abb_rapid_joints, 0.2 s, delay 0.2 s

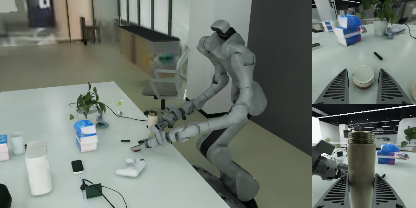R joints -91 -3 -9 -104 -6 15 7, 429 -78 98, 93 31 -20, 32 -95 0, 72. L joints 52 19 23 -84 -7 9 -24, 558 -11 29, 64 -64 -44, -71 -71 0, 89. Camera 1026 1622 924, -32 -88 -34, -94 34 0
T_ROB_R: MoveAbsJ [-91.2,-2.8,-8.7,-103.9,-5.8,15.5,7.5], vmax, fine, tool0;
T_ROB_R: g_MoveTo 71.6;
T_ROB_L: MoveAbsJ [51.8,19.3,23.3,-84.2,-6.8,9.0,-23.7], vmax, fine, tool0;
T_ROB_L: g_MoveTo 88.5;

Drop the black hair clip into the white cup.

T_ROB_R: g_MoveTo 30.9;
T_ROB_L: MoveAbsJ [47.9,22.0,23.8,-101.3,-7.2,34.9,-24.9], vmax, fine, tool0;
T_ROB_L: g_MoveTo 65.8;
